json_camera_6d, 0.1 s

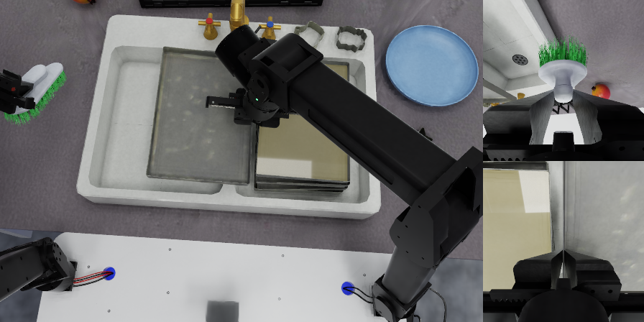R 19 -78 748, -12 14 98, -99 -9 -11, 2. L -357 -123 667, 24 -19 95, -91 -38 16, 23. Camera 816, 1 -31 -95
{"right": {"position": [0.019, -0.078, 0.748], "rotation": [-0.072, 0.986, -0.152, -0.990, -0.089, -0.109], "gripper": 0.002}, "left": {"position": [-0.357, -0.123, 0.667], "rotation": [-0.332, 0.905, 0.267, -0.911, -0.381, 0.158], "gripper": 0.023}}

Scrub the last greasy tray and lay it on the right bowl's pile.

{"right": {"position": [0.024, -0.077, 0.748], "rotation": [-0.083, 0.984, -0.160, -0.991, -0.099, -0.091], "gripper": 0.000}, "left": {"position": [-0.356, -0.127, 0.664], "rotation": [-0.338, 0.897, 0.284, -0.909, -0.389, 0.148], "gripper": 0.000}}
